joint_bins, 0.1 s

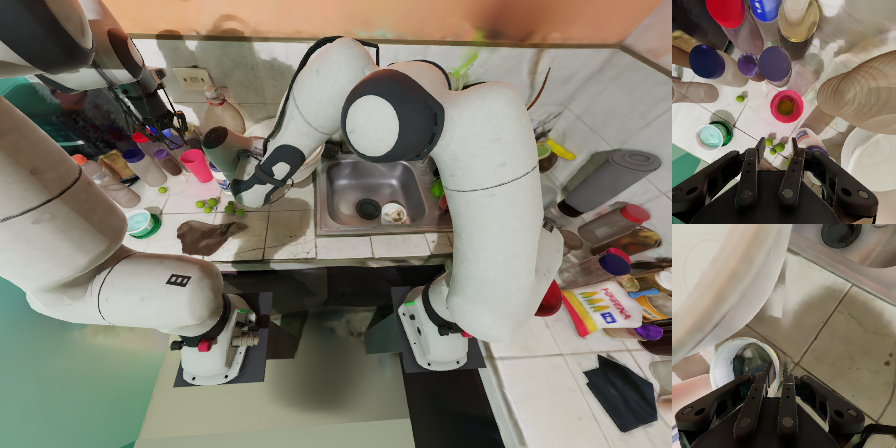R joints 40 43 17 -97 -36 138 135, 425 244 213, 22 -6 -97, -81 -57 -15, 19. L joints -6 11 27 -117 -6 126 -11, 541 507 387, 0 0 -100, 57 -82 0, 46. Camera -110 6 882, 53 -5 -85, -5 -100 3

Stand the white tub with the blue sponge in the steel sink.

128 128 128 128 128 129 128 0 128 128 128 128 128 128 128 133
